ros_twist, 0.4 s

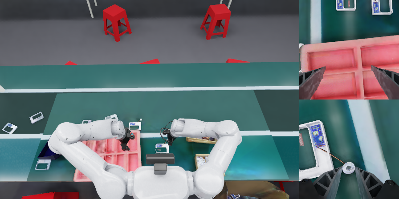R 371 -89 16, 6 21 -98, 96 -26 0, 22. L 309 189 112, 0 -25 -97, -100 1 0, 82. Camera -143 29 1316, 56 1 -83, 0 -100 -2

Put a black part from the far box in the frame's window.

right_twist: {linear: {x: 0.002, y: 0.002, z: 0.001}, angular: {x: 0.01, y: 0.00, z: 0.00}}
right_gripper: {position: 0.030}
left_twist: {linear: {x: 0.000, y: 0.000, z: 0.000}, angular: {x: 0.00, y: 0.00, z: 0.00}}
left_gripper: {position: 0.082}
